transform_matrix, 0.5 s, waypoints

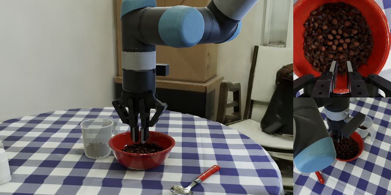R 570 -151 86, 0 -1 -100, -100 -2 0, 13. Camera 272 524 351, 37 -90 -23, -92 -38 0
matrix: 0.017 -1.000 -0.003 0.570 -1.000 -0.017 -0.005 -0.151 0.005 0.003 -1.000 0.086; gripper: 0.013

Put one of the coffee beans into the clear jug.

matrix: 0.016 -1.000 -0.004 0.570 -1.000 -0.016 -0.004 -0.151 0.004 0.004 -1.000 0.036
